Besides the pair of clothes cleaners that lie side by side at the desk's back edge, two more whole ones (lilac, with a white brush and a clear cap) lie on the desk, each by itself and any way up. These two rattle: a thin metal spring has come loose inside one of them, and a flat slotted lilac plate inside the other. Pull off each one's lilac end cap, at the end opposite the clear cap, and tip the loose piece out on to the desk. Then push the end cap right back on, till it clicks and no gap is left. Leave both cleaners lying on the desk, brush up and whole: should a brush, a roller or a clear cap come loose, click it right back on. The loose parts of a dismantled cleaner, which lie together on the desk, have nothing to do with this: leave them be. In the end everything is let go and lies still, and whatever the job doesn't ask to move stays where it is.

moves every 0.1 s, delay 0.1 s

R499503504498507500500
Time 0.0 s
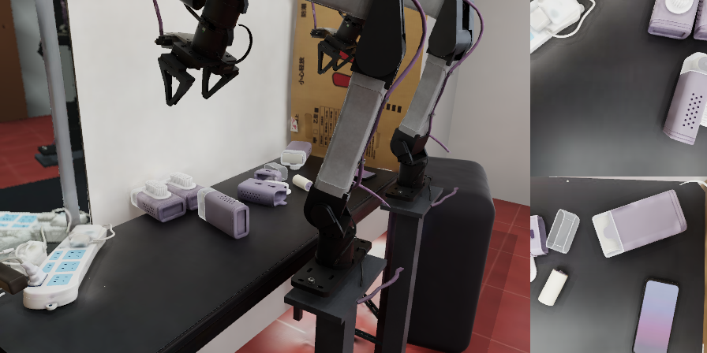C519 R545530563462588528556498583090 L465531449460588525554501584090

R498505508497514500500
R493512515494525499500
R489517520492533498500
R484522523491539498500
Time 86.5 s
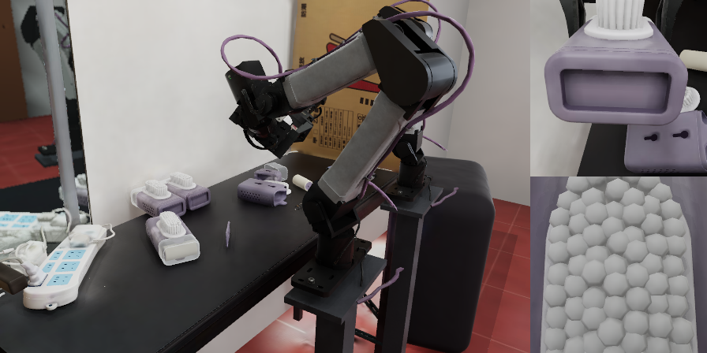C519 R506565518442542430422445531071 L497553492505540592581552473090

R501524469513495478490 L453480469490475484500
R503526468514495476490 L450482466489471481500
R504530468514495474490 L451486459488468479500
R505533468514495473490 L453487454488467478500
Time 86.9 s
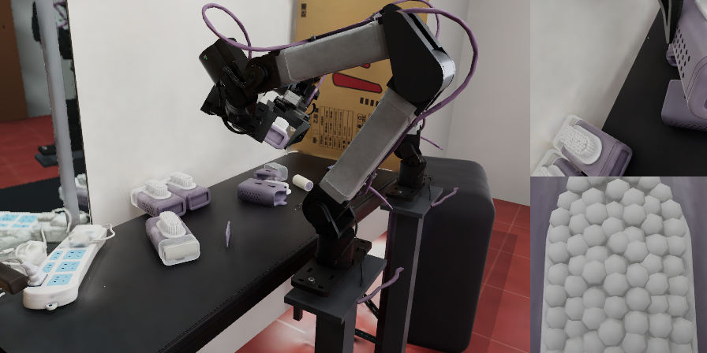C519 R504566505457556429412456518072 L479545482484547586592539496090

R505535469515495472490 L458487448489466478500
R507534469515495472490 L463487445490466477500
R507532469516494473490 L471487441492466476500
R509531469516494473490 L476487438493465476500
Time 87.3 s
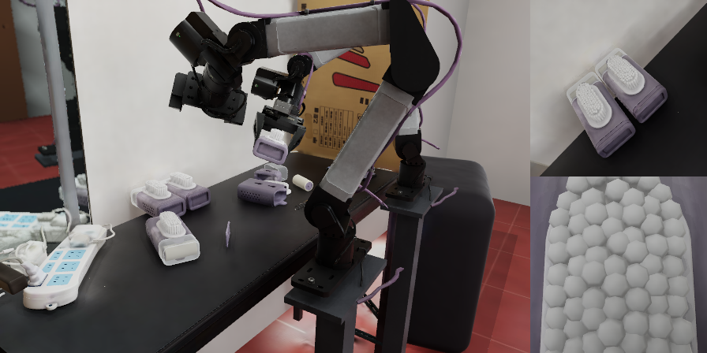C519 R503571492477569431404474507072 L464539465464558573593523528090

R507531469516493475490 L483486436494465477500
R506531470516493476490 L488486436495466478500
R503538476515494481490 L494487446497472482500
R501543481514495486490 L497489456498477486500
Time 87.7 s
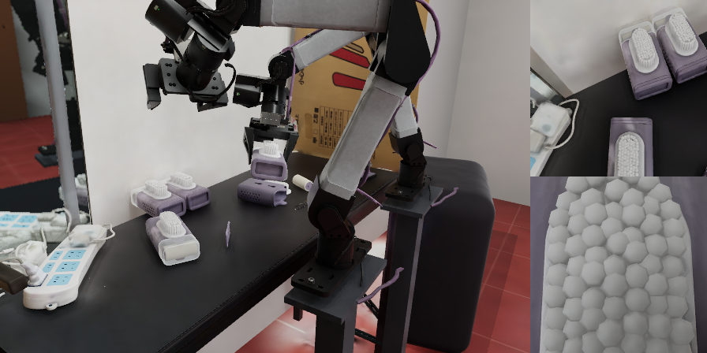C519 R500576480494576435401490497072 L456532446452567556581510557090

R503554492511497491490 L502495474499487490500
R502561499510498495490 L503497485499493494500
R503562504509499497490 L504498493499497496500
R506563505508499496490 L503498496499498498500
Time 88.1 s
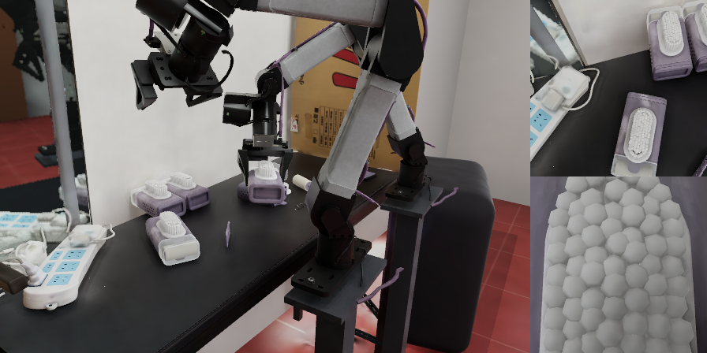C519 R500589478499578437400495495072 L456532442451570552577506563090

R508554505508498496490 L503496496
R508546505508498497490 L502496496
R509536505508498497490 L502496497
R510532505507498497490 L502496497
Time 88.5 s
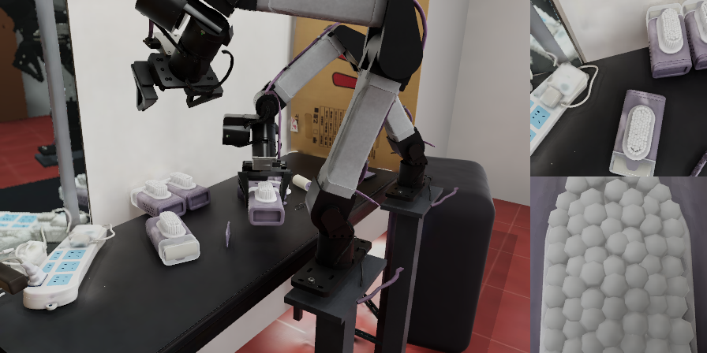C519 R500598478500578437400496495072 L456532442451570552577506564090

R511529505507498496490 L502497497
R513528505508498495490 L502498498
R514525505508498495490
R514523505507498496490
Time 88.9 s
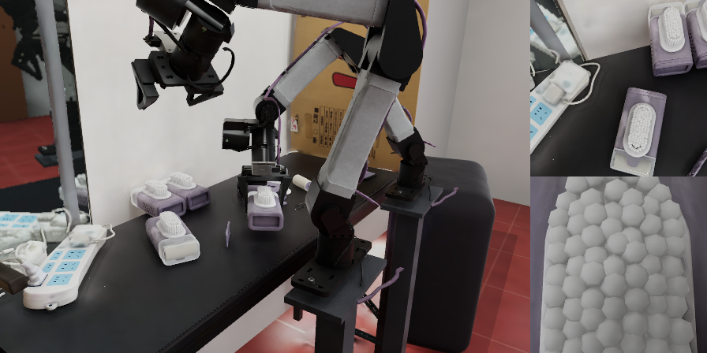C519 R499599478500578437400496495072 L456531441451571551576506564090

R514522505507498495490
R513521505507498495490
R512520505507498496490
R512520505507498496490
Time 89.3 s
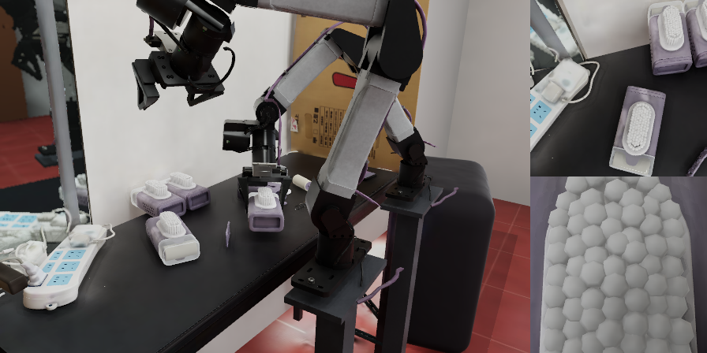C519 R500600478500578438400496495072 L457531441451571551576506564090

R512519504507498496490
R509513503505498497490
R504506502504499499490
R502501502
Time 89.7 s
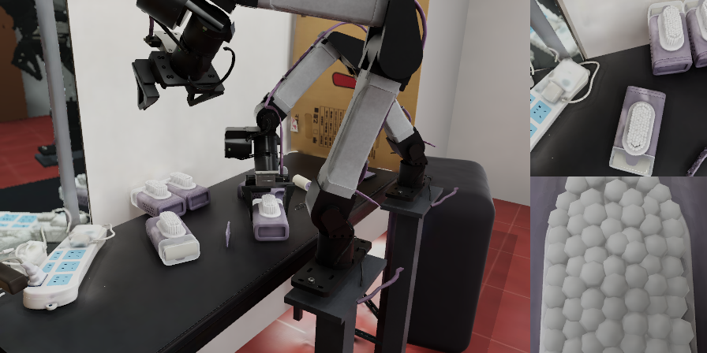C519 R503605478504581442400500494072 L457531441451571551576506564090

R501501502
R501500502
R501500502
R501500502
R501500502
R501500502
R501500502
R501500502
R501500502
R501500502500500500519
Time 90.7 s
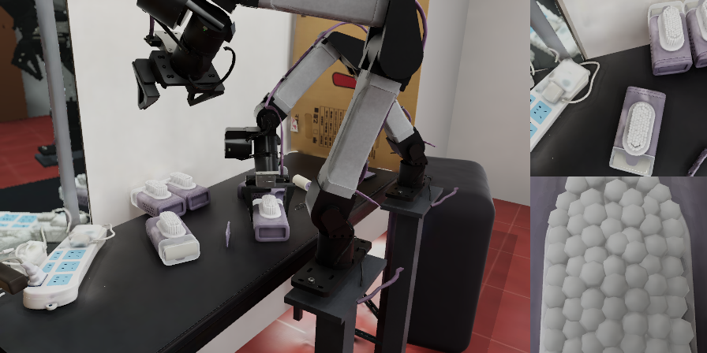C519 R503605478504581442400500494072 L457531441451571551576506564090

R501500502500500500519
R501500501500500500516
R498496497
R497495496497500501500
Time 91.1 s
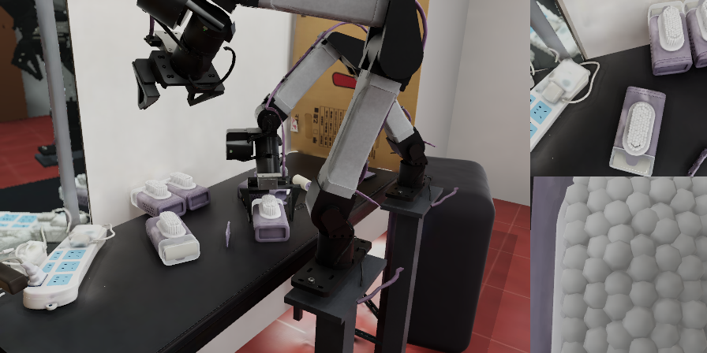C519 R504606480505583445400501493089 L457531441451571551576506564090

R496495497497500501500
R496487496497500501500
R496479496497500501500
R497470496
R498462497497500500500
